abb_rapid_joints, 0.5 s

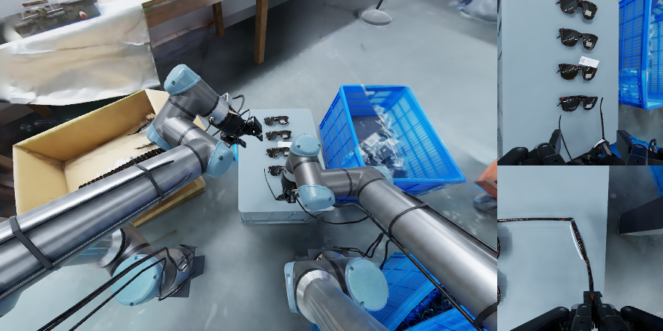R joints 95 -101 137 -117 -88 271, 277 -140 443, -17 1 -99, -98 -7 17, 5. L joints 53 -92 117 -139 -116 136, 428 -3 616, 2 -57 -82, 2 -82 57, 68. Camera 72 6 1129, 45 1 -89, 1 -100 0
T_ROB_R: MoveAbsJ [95.3,-100.9,137.3,-117.0,-88.3,270.8], vmax, fine, tool0;
T_ROB_R: g_MoveTo 5.1;
T_ROB_L: MoveAbsJ [52.8,-92.2,117.4,-138.8,-116.3,135.6], vmax, fine, tool0;
T_ROB_L: g_MoveTo 67.8;

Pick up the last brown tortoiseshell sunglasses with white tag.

T_ROB_R: MoveAbsJ [86.6,-96.5,126.7,-105.7,-79.5,204.9], vmax, fine, tool0;
T_ROB_R: g_MoveTo 0.2;
T_ROB_L: g_MoveTo 68.4;
